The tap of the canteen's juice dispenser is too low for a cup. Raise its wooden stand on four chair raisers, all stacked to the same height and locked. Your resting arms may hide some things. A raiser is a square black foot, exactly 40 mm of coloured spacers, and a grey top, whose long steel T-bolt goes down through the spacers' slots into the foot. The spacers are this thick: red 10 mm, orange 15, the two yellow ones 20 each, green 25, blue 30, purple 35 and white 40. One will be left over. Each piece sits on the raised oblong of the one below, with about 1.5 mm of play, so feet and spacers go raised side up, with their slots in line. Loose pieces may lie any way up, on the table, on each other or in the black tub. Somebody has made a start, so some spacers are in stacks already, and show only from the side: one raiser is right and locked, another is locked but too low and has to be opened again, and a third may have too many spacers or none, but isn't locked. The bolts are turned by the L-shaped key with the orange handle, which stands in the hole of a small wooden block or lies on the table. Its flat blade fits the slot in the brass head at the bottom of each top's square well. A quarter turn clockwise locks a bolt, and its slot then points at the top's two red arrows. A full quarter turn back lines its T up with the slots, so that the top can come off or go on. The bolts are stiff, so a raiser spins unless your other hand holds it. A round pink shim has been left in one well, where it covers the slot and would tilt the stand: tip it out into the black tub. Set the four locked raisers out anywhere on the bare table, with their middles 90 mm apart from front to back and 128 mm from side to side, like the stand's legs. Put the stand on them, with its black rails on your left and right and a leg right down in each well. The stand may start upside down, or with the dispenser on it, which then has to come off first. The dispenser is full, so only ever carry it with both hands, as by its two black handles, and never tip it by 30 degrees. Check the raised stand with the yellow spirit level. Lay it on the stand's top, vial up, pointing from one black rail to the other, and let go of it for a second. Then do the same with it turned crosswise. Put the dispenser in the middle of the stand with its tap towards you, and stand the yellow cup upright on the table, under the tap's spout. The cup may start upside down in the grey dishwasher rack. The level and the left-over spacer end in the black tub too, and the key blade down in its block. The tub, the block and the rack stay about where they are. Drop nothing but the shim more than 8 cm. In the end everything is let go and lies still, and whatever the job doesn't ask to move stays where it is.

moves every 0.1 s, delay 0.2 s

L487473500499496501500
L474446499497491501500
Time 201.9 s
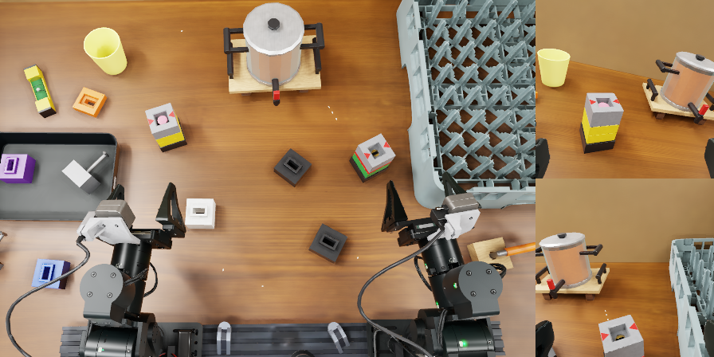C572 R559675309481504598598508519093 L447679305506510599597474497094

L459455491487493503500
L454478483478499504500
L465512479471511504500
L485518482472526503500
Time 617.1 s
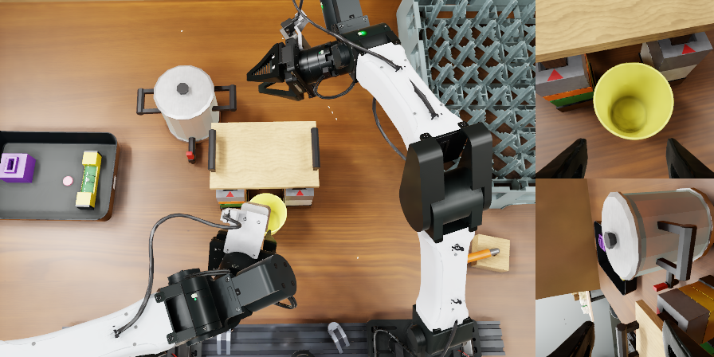C572 R490685353410543494543590498044 L486687292516570570599491487044

R502536503500499503500 L436502532491500485500
R502524505501499503500 L447509529489510484500
R502510504501499503500 L465504535491518480500
R503504502 L476495543496522476500
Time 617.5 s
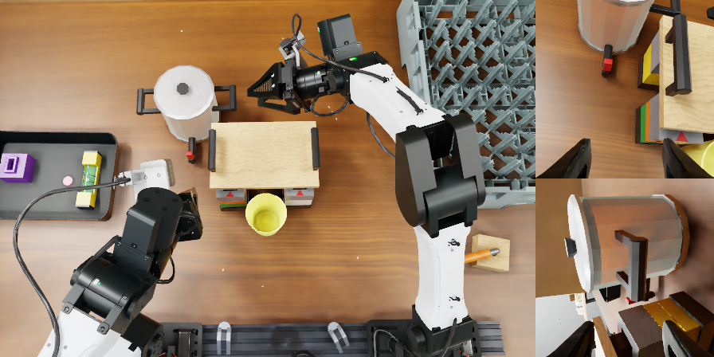C572 R489697355409541495540591503044 L453687306511576564595473515044

R503504500 L483480558504522476500
R503505500 L481474567509519478500
R503505500 L475472571511514481500
R503505500 L468474572510509482500
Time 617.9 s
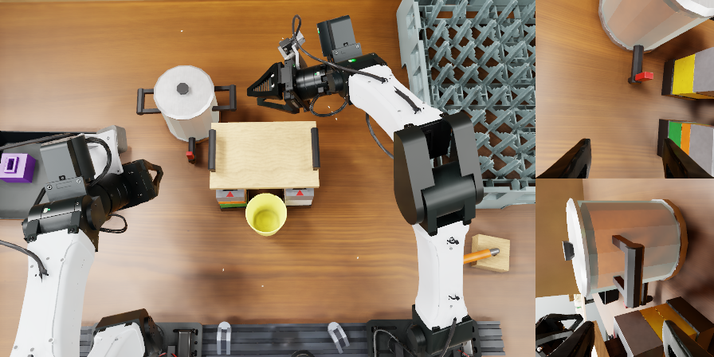C572 R489696355408540495540592503044 L443691320535577553588453511044

R503505500 L466480566507506483500
R502503500 L465486561505504483500
L475502544504503485500
L483515531503502488500
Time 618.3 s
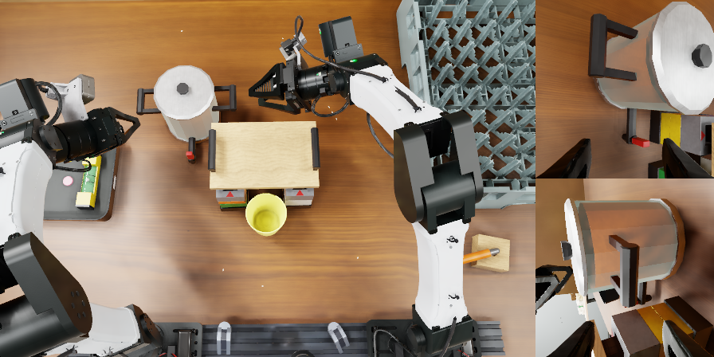C572 R490697355408539494539592503044 L430690343552568551576435509044

L493513516505502493500
L495503512509502497500
L495492508510501500500
L496493503506501499500
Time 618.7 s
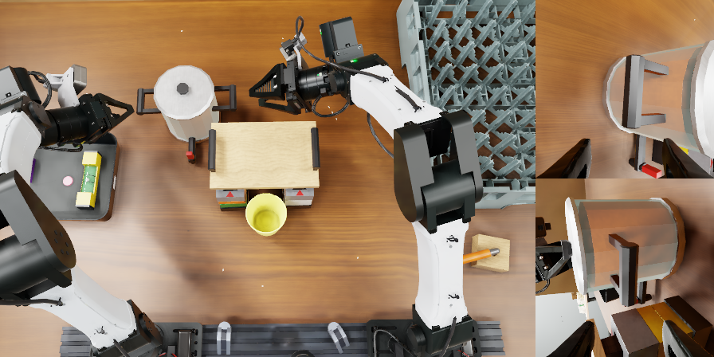C572 R490697355408538494538592503044 L428697348557564551571430508044

L496494500504501499500
L496493501505501499500
L496493501505501499500
L495494501504500500500
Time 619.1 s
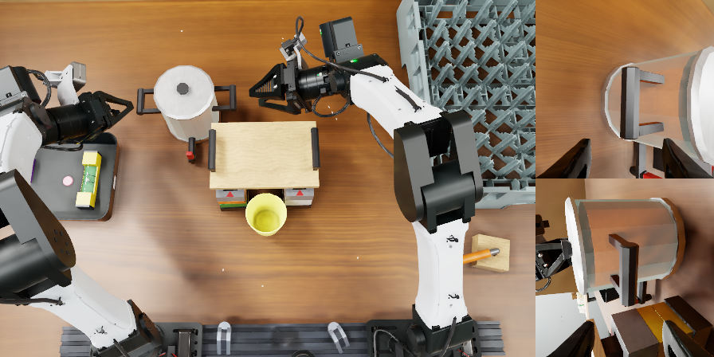C572 R490697355408538494538592503044 L428697348558563552571430506044

L496495501503500500500
L498496501
L500496501
L499497501
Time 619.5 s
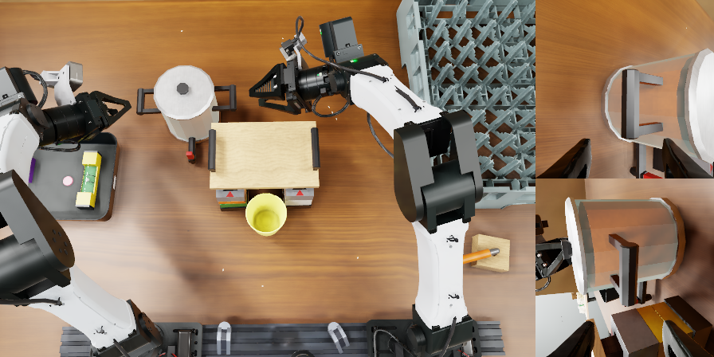C572 R490697355408538494538592503044 L427696348558561553570429505044

L499497500
L499498500
L500498500
L500498500
L500498500
hold
hold
L500498500
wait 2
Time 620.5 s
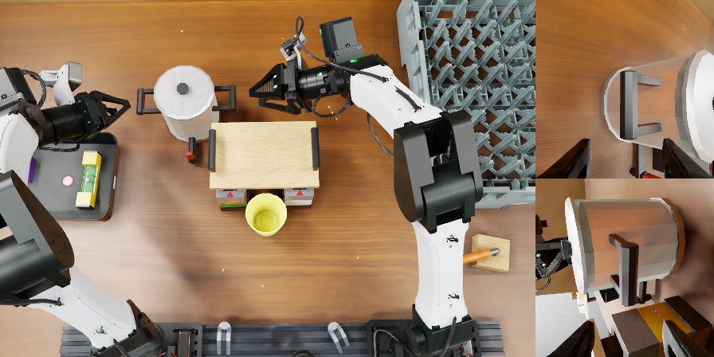C572 R490697355408538494538592503044 L427695348558561554570429504044

hold
hold
R488506501500499500500 L509509506
R475510501500498500500 L517517511498500499500
R471512501 L520521513496499498500
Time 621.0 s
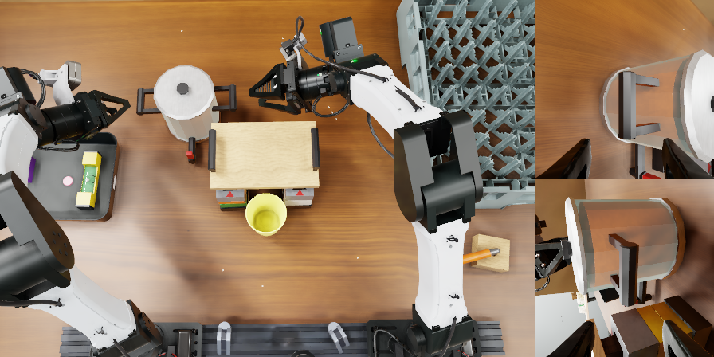C572 R490699355408538494538592503044 L427695350557560556571430502044

R467506499 L522524514494498497500
R471498499 L516526511493497497500
R477494502 L513528507492497497500
R483493504 L509525505492498498500
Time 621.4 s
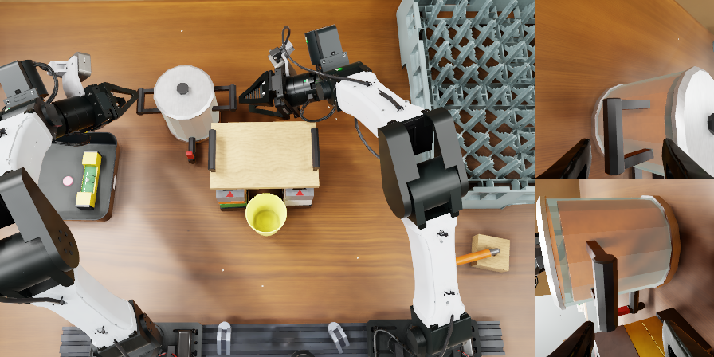C572 R483704354408538492538592503044 L432696355557558558572430500044

R486493505 L507521504493498499500
R488493504 L505519503494499499500
R489492503 L505517503495499499500
R490492502 L505517502495499499500
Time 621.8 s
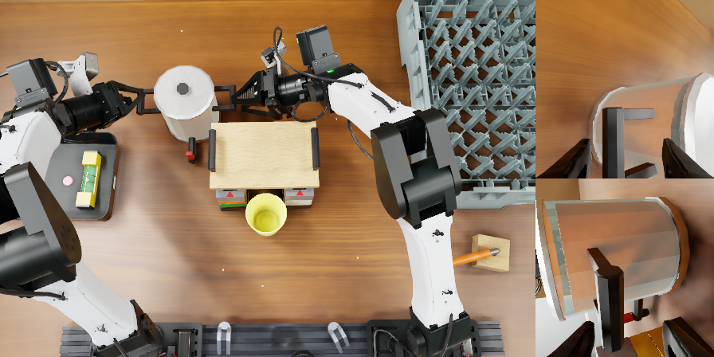C572 R481704355408539493539592501044 L433698356557559558571430502044

R490492502503499501500 L505517501495500499500
R490492502503499501500 L505518500495500499500
R492493501 L505518500495500499500
R495496500 L504514500496500499500
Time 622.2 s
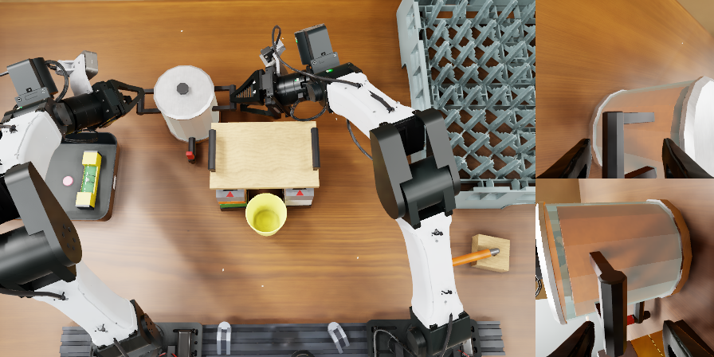C572 R479703355408538493538592503044 L433699356557559557571429503044

R499498501 L502508500
L500503501
hold
hold
